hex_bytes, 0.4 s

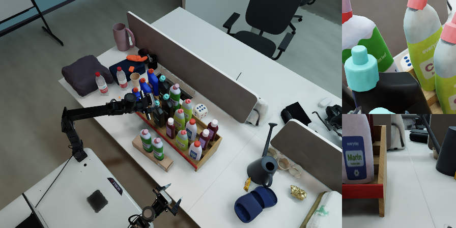R 28 1190 262, 73 3 68, 68 -2 -73, 88. L -73 1030 715, 86 31 40, 28 37 -89, 32. Camera 1364, 0 85 53, 100 -1 0

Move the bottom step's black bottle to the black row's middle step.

80080080080080080000082C59577580B7C47EAFFF
